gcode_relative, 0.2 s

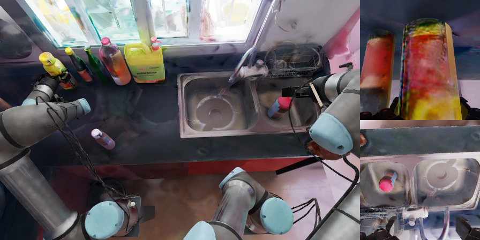R 373 -360 412, 46 2 -89, 1 100 3, 87. L 704 659 144, 94 2 -35, -2 100 0, 84. Camera 38 22 987, 40 1 -92, -2 -100 -2

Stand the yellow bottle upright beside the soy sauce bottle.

T1 G91 G1 X0.0 Y0.0 Z0.0 A0.0 B0.0 C0.0 S87.4
T2 G91 G1 X7.0 Y-0.5 Z0.0 A0.0 B0.0 C0.0 S44.6
